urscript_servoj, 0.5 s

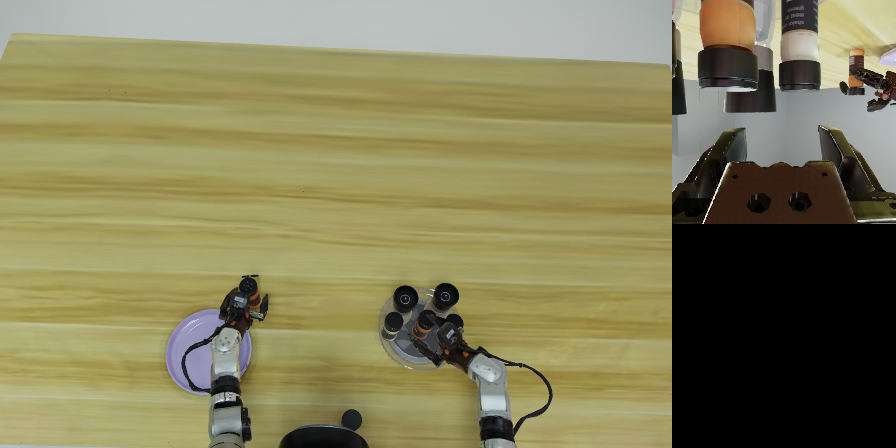R joints -6 -51 10 15 37 0 52, 309 -186 162, 62 70 -36, -75 66 0, 51. L joints -26 13 14 53 3 -2 -22, 398 194 58, 88 -16 -45, 17 99 -2, 65. Camera 21 -2 1218, 44 0 -90, 5 -100 2
servoj([-0.1068, -0.8861, 0.1735, 0.2684, 0.6419, 0.0013, 0.9062]) # right
rq_move(92) # right
servoj([-0.4549, 0.2212, 0.2359, 0.9269, 0.0569, -0.0365, -0.3831]) # left
rq_move(47) # left

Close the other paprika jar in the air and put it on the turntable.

servoj([-0.0793, -0.8683, 0.1911, 0.1841, 0.6325, 0.0364, 0.8317]) # right
rq_move(255) # right
servoj([-0.4537, 0.2213, 0.2344, 0.9123, 0.0596, -0.0250, -0.3807]) # left
rq_move(255) # left
